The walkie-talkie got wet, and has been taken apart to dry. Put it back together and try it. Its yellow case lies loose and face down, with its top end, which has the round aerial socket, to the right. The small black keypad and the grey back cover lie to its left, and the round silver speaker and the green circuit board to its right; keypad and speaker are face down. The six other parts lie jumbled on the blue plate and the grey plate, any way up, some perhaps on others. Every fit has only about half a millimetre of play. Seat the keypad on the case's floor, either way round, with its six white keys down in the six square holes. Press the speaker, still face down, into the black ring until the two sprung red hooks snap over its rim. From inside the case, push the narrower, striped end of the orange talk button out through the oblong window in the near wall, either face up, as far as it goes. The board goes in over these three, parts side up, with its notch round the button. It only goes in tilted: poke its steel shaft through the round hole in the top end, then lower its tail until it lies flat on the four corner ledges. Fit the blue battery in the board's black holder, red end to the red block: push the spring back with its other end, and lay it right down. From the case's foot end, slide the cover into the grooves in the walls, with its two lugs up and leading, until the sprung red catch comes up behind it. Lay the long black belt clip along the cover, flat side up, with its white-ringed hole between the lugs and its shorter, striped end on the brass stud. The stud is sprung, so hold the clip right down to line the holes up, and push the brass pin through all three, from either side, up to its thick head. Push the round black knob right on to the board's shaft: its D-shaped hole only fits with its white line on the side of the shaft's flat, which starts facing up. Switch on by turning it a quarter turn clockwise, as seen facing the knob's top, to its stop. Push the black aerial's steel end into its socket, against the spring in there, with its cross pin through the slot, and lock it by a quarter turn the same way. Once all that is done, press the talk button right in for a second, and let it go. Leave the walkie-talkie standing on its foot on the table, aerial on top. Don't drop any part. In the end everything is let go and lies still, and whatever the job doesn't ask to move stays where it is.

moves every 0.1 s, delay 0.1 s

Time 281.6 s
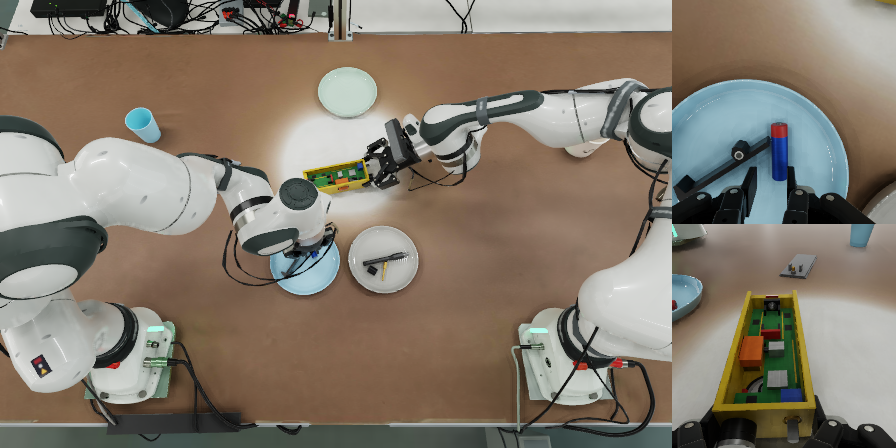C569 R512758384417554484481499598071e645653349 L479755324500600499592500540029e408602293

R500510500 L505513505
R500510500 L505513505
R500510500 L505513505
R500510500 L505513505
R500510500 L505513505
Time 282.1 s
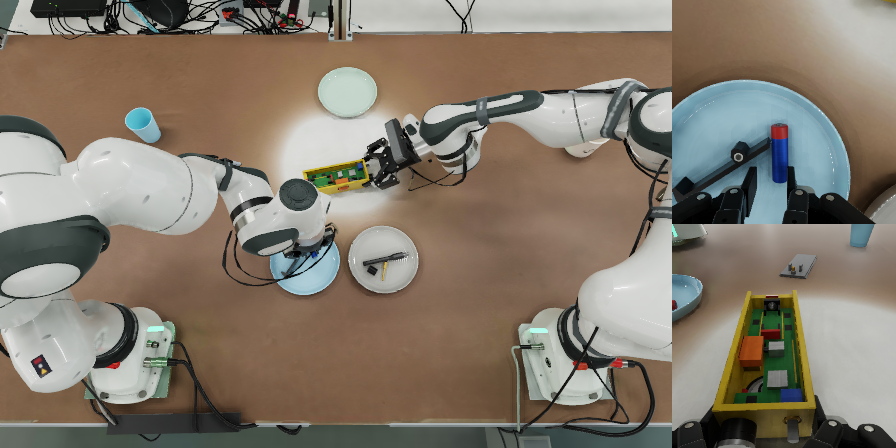C569 R512758384417554484481499598071e645653349 L479756324500600499592500540029e408602294

R500510500 L506513505
R500510500 L506513505
R500510500 L506513505
R500510500 L506513505
R500510500 L506513505
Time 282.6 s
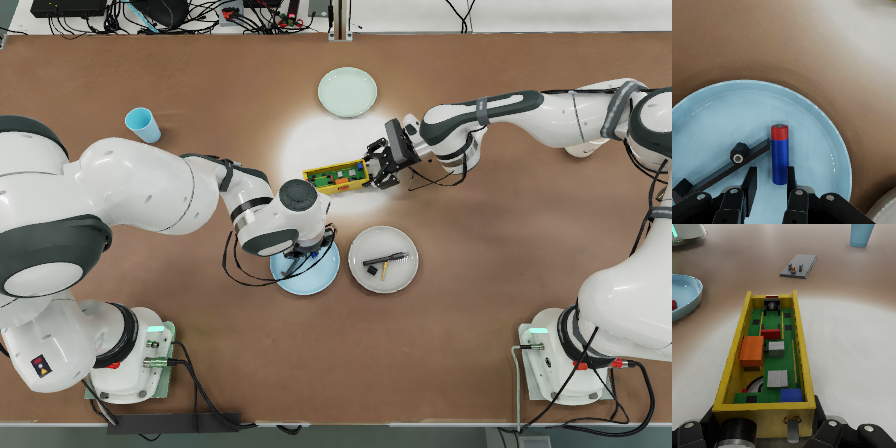C569 R512758384417554484481499598071e645653349 L479756324500600499592500540029e409602294

R500510500 L506513505
R500510500 L506513505
R500510500 L506513505
R500510500 L506513505
R500510500 L506513505
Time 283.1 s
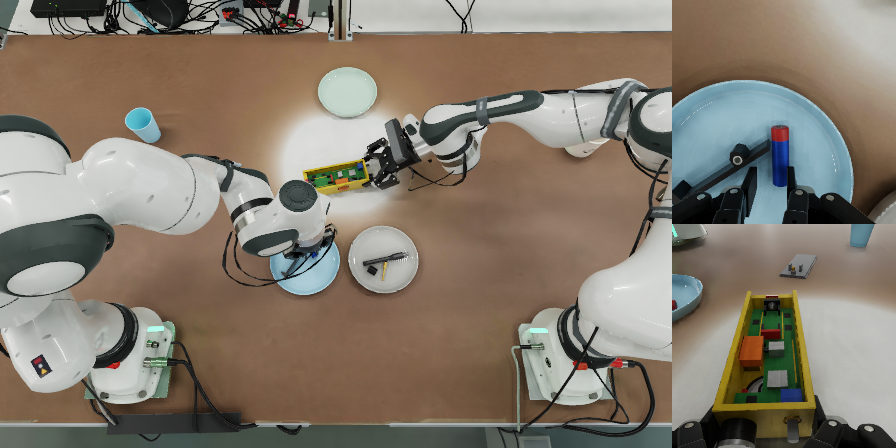C569 R512758384417554484481499598071e645653349 L479757324500600499592500540029e409603294

R500510500 L506512505
R500510500 L506512505
R500510500 L506511505
R500510500 L507511505
R500510500 L506510504
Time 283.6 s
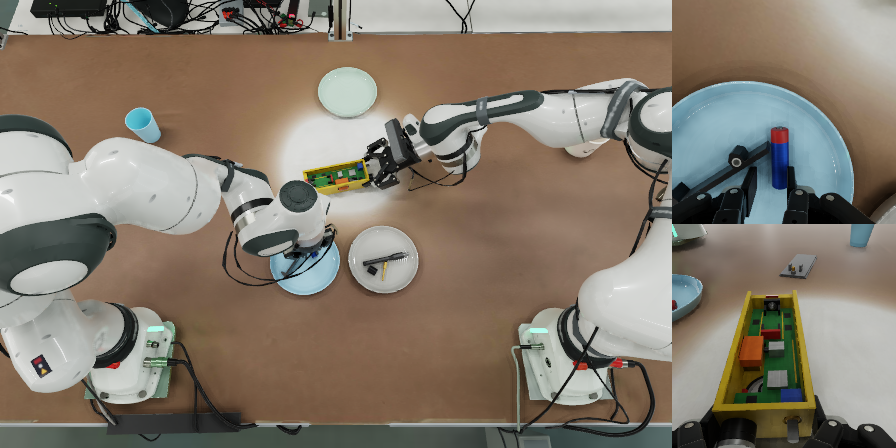C569 R512758384417554484481499598071e645653349 L479758325500600500591500541029e410603295

R500510500 L505508502
R500510500 L504505500
R500510500 L502501499
R500510500 L501498499
R500510500 L499497499
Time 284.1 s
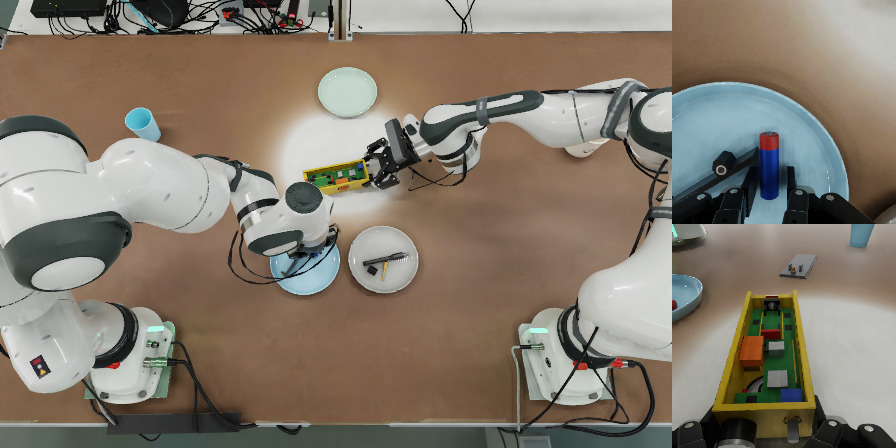C569 R512758384417554484481499598071e645653349 L481761325500600500591500541029e412605296

R500510500 L498498499
R500510500 L497498500
R500510500 L497498500
R500510500 L498498500
R500510500 L498498499
R500510500 L498498499
R500510500 L498498499
R500510500 L498498499
R500510500 L498498499
R500510500 L498498499
R500510500 L498498499
R500510500 L498498499
R500510500 L498498499
R500510500 L498497499
R500510500 L499497500
R500510500 L499498500
R500510500
R500510500
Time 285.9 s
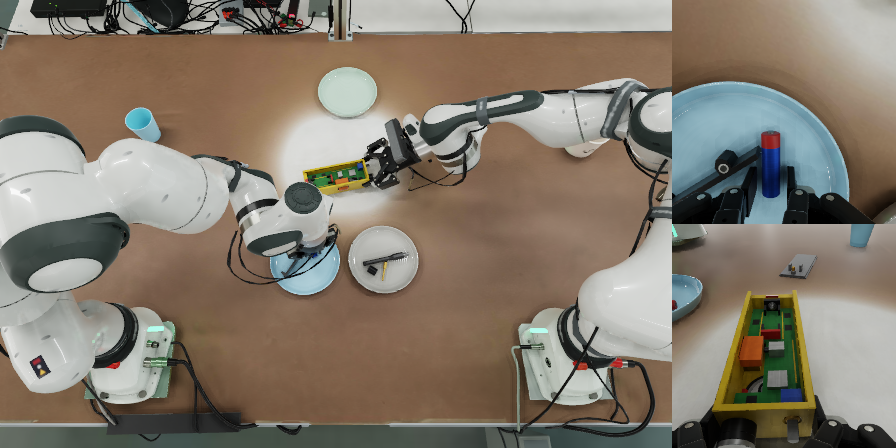C569 R512758384417554484481499598071e645653349 L480760325500600500591500541029e412605296

R500510500 L500500500500500500471
R500510500 L500500500500500500471
R500510500 L500500500500500500472
R500510500 L500500500500500500485
R500510500 L500500500500500500485
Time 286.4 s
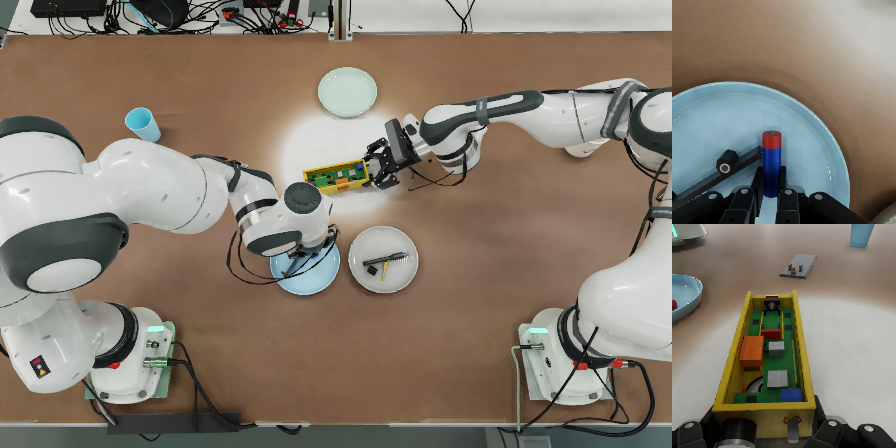C569 R512758384417554484481499598071e645653349 L480760325500600500591500541016e411604295

R500510500 L500500500500500500485
R500510500
R500510500
R500510500
R500510500
R500510500
R500510500
R500510500
R500510500
R500510500
R500510500
R500510500
R500510500
R500510500 L500496500
R500510500 L500491500
R500510500 L500480500500501500490
R500510500 L500471499
R500510500 L500466495500508500490
R500510500 L499466491500515500490
R500510500 L499476485499527500490
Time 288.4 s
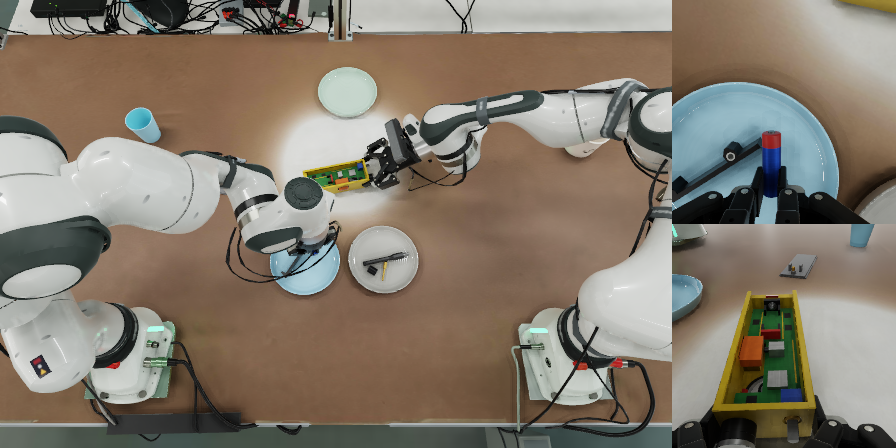C569 R512758384417554484481499598071e645653349 L481751325500600501593500536016e408601293

R500510500 L498487481499536500490
R500510500 L499500478499543500490
R500510500 L499508477499547500490
R500510500 L501513480499542500490
R500510500 L504516484499535499490
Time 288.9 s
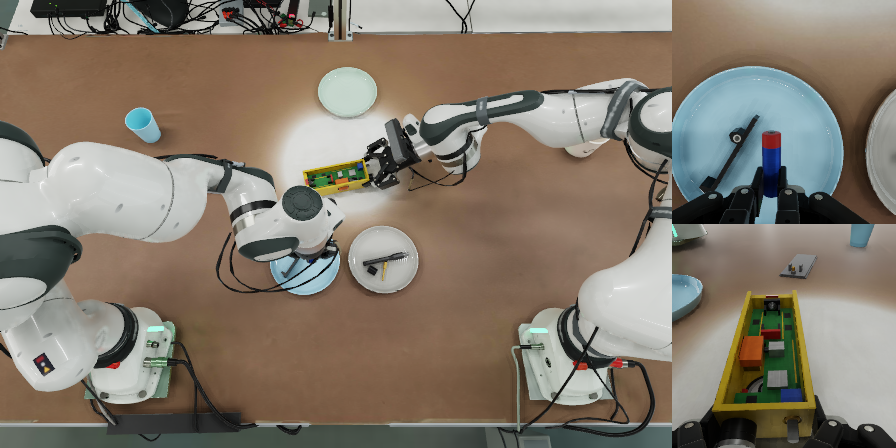C569 R512758384417554484481499598071e645653349 L479749316498600501598502481016e404599290

R500510500 L506516490499524498490
R500510500 L507517495499515498490
R500510500 L509520499499508498490
R500510500 L512523501498505498490
R500510500 L512524501498503498490
